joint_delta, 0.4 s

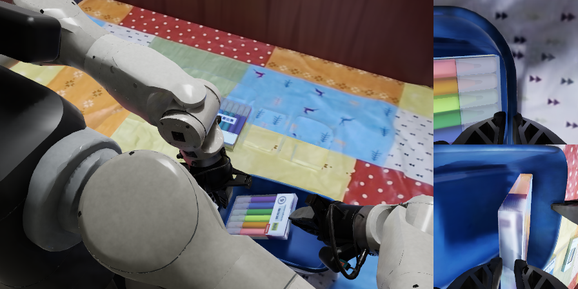R joints -158 -14 130 -100 -95 -54 -43, 266 -313 88, 14 74 -66, -5 67 74, 11. L joints 15 -87 10 -100 15 14 -70, 249 -166 61, 1 -21 -98, -9 97 -21, 3. Camera -168 -356 830, 55 27 -79, 44 -90 0

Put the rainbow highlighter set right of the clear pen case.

R498446460484554564436511 L500500500500500500501497
